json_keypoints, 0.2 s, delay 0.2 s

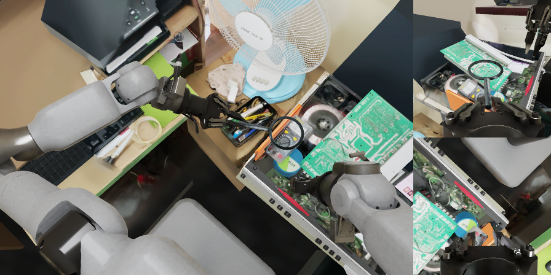R 379 -12 210, 8 28 -96, -71 69 14, 30. L 412 180 187, 44 -78 -45, -87 -49 0, 12. Camera 125 55 1173, 19 17 -97, 66 -75 0
{"right": {"points": [369.9, -45.2, 324.8, 397.2, -29.4, 206.3, 361.5, 5.6, 213.5]}, "left": {"points": [359.8, 273.7, 240.6, 398.5, 172.4, 186.7, 426.3, 188.0, 186.7]}}

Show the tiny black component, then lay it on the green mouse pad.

{"right": {"points": [356.1, 10.1, 307.6, 381.1, 5.5, 187.6, 363.2, 53.1, 192.9]}, "left": {"points": [310.9, 370.4, 259.9, 370.5, 280.5, 206.3, 386.0, 293.1, 206.3]}}
